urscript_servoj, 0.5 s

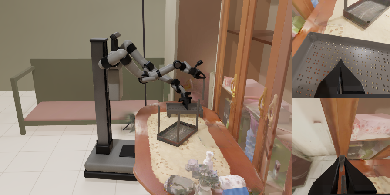R joints -25 -26 0 -88 -17 54 -2, 757 -35 289, 90 12 -43, 12 -99 -2, 13. L joints -37 -11 -29 -41 -9 12 -46, 633 -131 50, 21 -72 -66, -96 -27 -1, 0. Torso joints 504. Base. Camera 501 -2062 842, -10 93 -34, 99 10 0
servoj([-0.4333, -0.4620, 0.0073, -1.5286, -0.2992, 0.9361, -0.0389]) # right
rq_move(219) # right
servoj([-0.6466, -0.1897, -0.5147, -0.7142, -0.1568, 0.2146, -0.8110]) # left
rq_move(255) # left
set_torso([0.504])
set_base([0.000, 0.000, 0.0000])

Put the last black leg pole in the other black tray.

servoj([-0.4448, -0.4661, 0.0137, -1.5142, -0.3002, 0.9293, -0.0368]) # right
rq_move(255) # right
servoj([-0.6435, -0.2010, -0.4962, -0.6862, -0.1824, 0.2198, -0.8227]) # left
set_base([0.000, 0.000, -0.0002])
